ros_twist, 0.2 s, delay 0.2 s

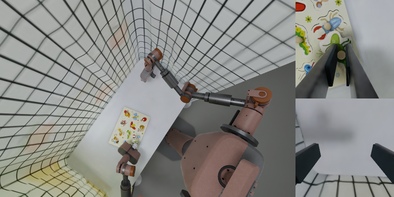R 575 -273 88, 0 -1 -100, -5 100 -1, 78. L 368 201 49, -3 -35 -94, -100 7 0, 11. Camera 398 -6 1213, 7 -11 -99, -83 -57 0

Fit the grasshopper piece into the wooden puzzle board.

right_twist: {linear: {x: 0.000, y: 0.000, z: 0.000}, angular: {x: 0.00, y: 0.00, z: 0.00}}
right_gripper: {position: 0.078}
left_twist: {linear: {x: -0.009, y: -0.005, z: -0.033}, angular: {x: 0.00, y: 0.00, z: 0.00}}
left_gripper: {position: 0.000}
